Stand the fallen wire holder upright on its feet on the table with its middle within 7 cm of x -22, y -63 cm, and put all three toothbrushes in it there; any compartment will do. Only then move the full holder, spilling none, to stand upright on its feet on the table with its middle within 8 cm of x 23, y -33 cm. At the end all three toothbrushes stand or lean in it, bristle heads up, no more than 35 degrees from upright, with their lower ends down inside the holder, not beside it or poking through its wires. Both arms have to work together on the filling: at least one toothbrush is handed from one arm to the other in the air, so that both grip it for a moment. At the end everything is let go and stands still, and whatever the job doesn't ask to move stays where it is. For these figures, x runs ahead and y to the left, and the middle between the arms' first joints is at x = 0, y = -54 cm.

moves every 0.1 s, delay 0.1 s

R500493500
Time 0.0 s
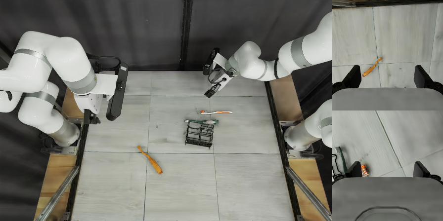C564 R553729386459591491459472413089e635603338 L445667328497600501506500600089e342614336

R500487500
R499481493501489501493
R499478484502478500493
R498485478502468502495
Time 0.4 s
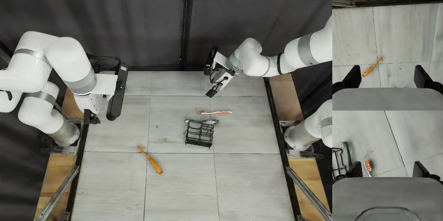C564 R553724383461591486470473408086e638602337 L445667328497600501506500600089e342614336

R497494473502460504500
R498503472502459505500
R497506471501459507500
R497509471500460508500
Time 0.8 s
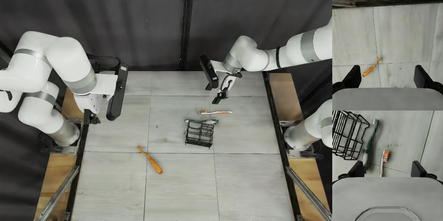C564 R553722371469589467530477408083e638602337 L445667328497600501506500600089e342614336

R497511472499460510500
R497513472497461512500
R497514473496461513500
R497516475495464514500
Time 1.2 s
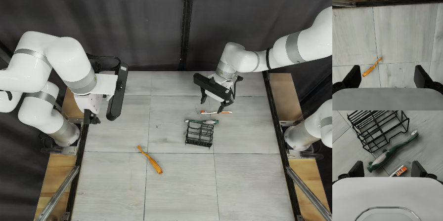C564 R552726358480583449582485444083e630605340 L445667328497600501506500600089e342614336

R496516476494467515500
R498516482496479510500
R497514486498490505500
R499508493499496502500
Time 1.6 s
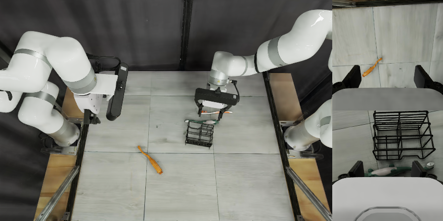C564 R551732348489577437598499481082e621609343 L445667328497600501506500600089e342614336

R500503498
hold
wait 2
R499504497
R498508493
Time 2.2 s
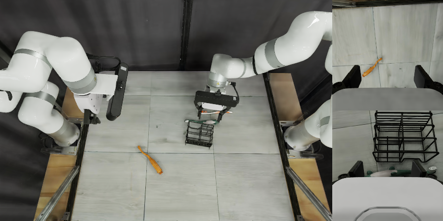C564 R551734347489576436599500483082e619610343 L445667328497600501506500600089e342614336

R498513488
R499516485
R500515486
R500513488
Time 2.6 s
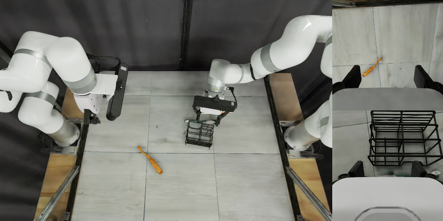C564 R550739343488576437599501483082e617611343 L445667328497600501506500600089e342614336

R500509492
R501507493
R501504497500500499460
R501502498500500499460
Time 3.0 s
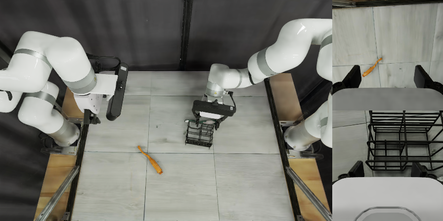C564 R549742340489576436599500483078e615612342 L445667328497600501506500600089e342614336

R500500499500500500460
R500500499500500500460
R500500499500500500460
R500500499500500500460
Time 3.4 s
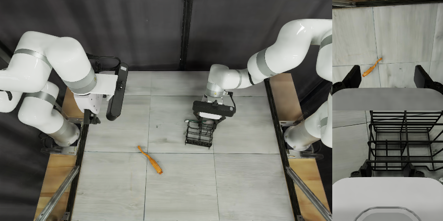C564 R550742340489577437599500483058e615612342 L445667328497600501506500600089e342614336

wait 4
R500493500
R500486500
R497473494499508494490
R494464487497516488490
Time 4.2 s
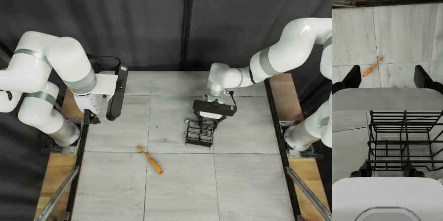C564 R550738339490576436598497480058e617611341 L445667328497600501506500600089e342614336

R490464479494525481490
R490471475492534473490
R490477472492536471490
R489479470492535471490
